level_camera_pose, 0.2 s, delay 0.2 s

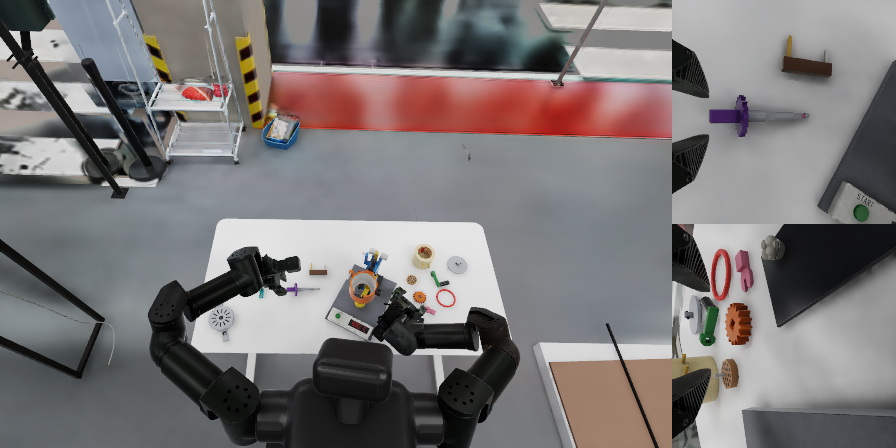R 329 1341 571, 50 68 54, -71 -3 70, 73. L -166 1315 606, 27 95 15, 12 12 -99, 36. Camera 1399, 2 83 56, 100 -2 0
R582835393550568554429497570073 L458829401527595515512512401036

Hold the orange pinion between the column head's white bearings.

R583838392552565556427500568073 L458829401526595515512512401037
